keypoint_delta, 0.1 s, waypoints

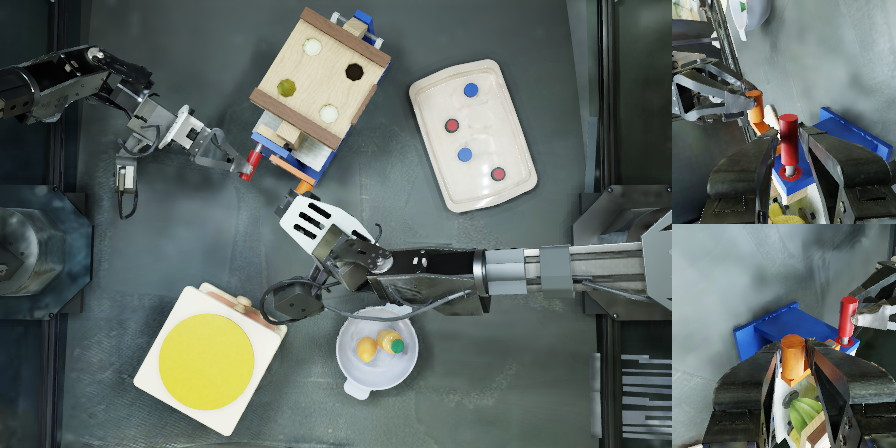R -51 744 74, -50 76 42, -66 -64 39, 18. L -128 746 123, 75 42 -51, -36 91 22, 14. Camera 856, 0 100 6, 100 0 0

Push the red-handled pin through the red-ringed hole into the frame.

R500500500488488507512512493 L501497509492488481483514487
